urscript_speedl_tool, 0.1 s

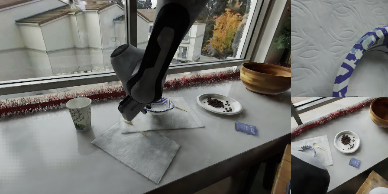R 12 343 551, 32 91 28, 64 -42 64, 15. Camera 405, 1 46 89, 100 -2 0

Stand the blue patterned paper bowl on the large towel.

speedl(in_tool([-0.002, -0.013, 0.024, 0.00, 0.00, 0.00]), a=5)
rq_move(209)
